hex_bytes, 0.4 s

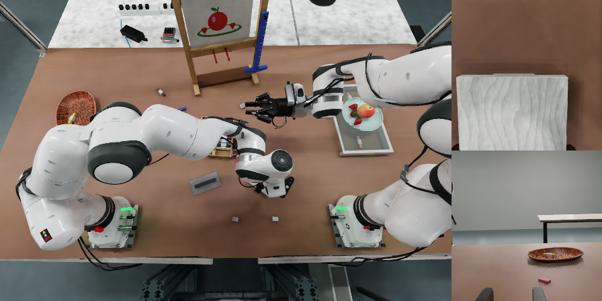R 82 681 447, -100 1 -1, -1 0 100, 32. L 158 912 188, 0 100 0, -58 0 -81, 73. Camera 928, -1 93 36, 100 1 0

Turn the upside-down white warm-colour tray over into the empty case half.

7FC800655800800800A4D7997EE5C07F880D7EBA39
